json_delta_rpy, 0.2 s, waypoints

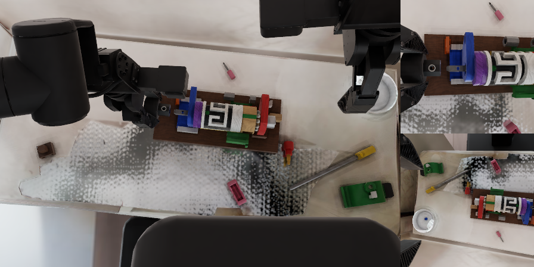R 361 -144 321, 1 -10 -99, 100 7 0, 100. L 344 151 61, 1 -26 -97, -100 2 -1, 44. Camera 135 36 855, 21 2 -98, 9 -100 0

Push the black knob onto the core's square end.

{"right": {"position": {"x": 0.1, "y": 0.0, "z": 0.0}, "rotation": {"roll": 0.0, "pitch": -0.1, "yaw": -0.1}}, "left": {"position": {"x": -1.4, "y": -1.7, "z": -1.1}, "rotation": {"roll": 0.1, "pitch": 0.1, "yaw": -0.1}, "grip": 0.00}}
